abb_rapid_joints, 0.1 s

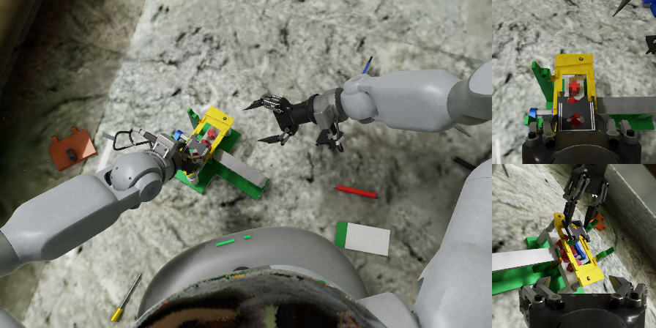R joints 19 50 -108 75 18 32 2, 467 -94 204, 17 78 -60, 79 27 56, 89. L joints 13 -45 61 -97 -72 32 -19, 442 65 166, 36 -34 -87, -69 -73 0, 60. Camera 115 -5 1261, 24 -5 -97, -20 -98 0
T_ROB_R: MoveAbsJ [18.6,49.6,-107.8,74.6,17.9,32.1,2.3], vmax, fine, tool0;
T_ROB_R: g_MoveTo 88.8;
T_ROB_L: MoveAbsJ [12.6,-45.0,61.2,-96.5,-71.7,31.6,-19.2], vmax, fine, tool0;
T_ROB_L: g_MoveTo 59.5;

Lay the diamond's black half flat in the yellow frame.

T_ROB_R: g_MoveTo 89.1;
T_ROB_L: MoveAbsJ [11.7,-45.9,62.6,-94.8,-71.2,31.2,-17.8], vmax, fine, tool0;
T_ROB_L: g_MoveTo 18.4;
